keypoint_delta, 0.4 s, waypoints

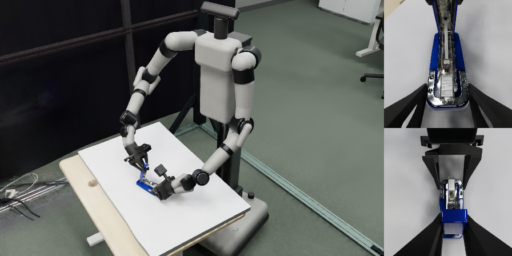R -212 1157 1358, 51 77 -38, -60 0 -80, 23. L -157 1237 1316, -65 56 51, 62 1 78, 55. Base. Camera 1255, 0 56 83, 100 0 0

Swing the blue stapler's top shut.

R525528480499498496504499503 L500500500475500469525500531
